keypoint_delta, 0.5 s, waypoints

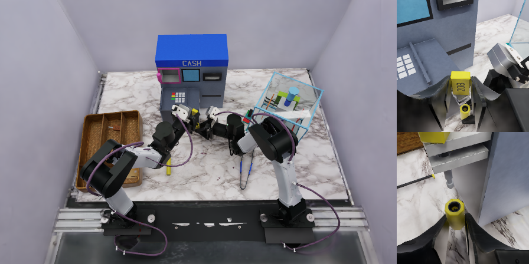R -17 927 546, -91 10 39, 40 1 92, 20. L -30 798 541, 54 -6 84, 84 -1 -54, 24. Camera 979, -1 87 49, 100 1 0

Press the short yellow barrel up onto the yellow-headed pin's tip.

R496486502508498516492497480 L500500500496500503504500497
